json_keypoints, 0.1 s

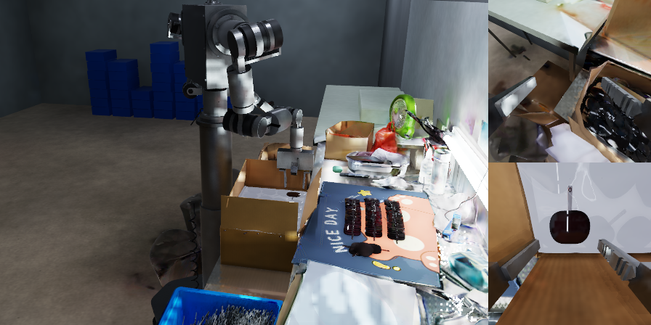R 278 -248 186, 1 1 -100, -83 55 0, 68. L 509 433 291, 75 1 -67, -1 -100 -3, 78. Base. Camera -556 -1800 923, 34 87 -34, 93 -37 0
{"right": {"points": [277.2, -249.7, 306.4, 314.6, -272.6, 186.2, 241.1, -223.7, 186.5]}, "left": {"points": [419.9, 431.2, 370.7, 509.0, 383.6, 289.5, 509.8, 481.5, 292.1]}, "base": [0.0, 0.0, 0.000]}

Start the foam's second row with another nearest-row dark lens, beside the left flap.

{"right": {"points": [287.0, -259.0, 352.6, 323.3, -281.6, 232.4, 251.3, -233.3, 232.8]}, "left": {"points": [419.6, 431.4, 370.5, 508.8, 383.8, 289.5, 509.6, 481.7, 292.1]}, "base": [-0.2, 0.0, 0.000]}
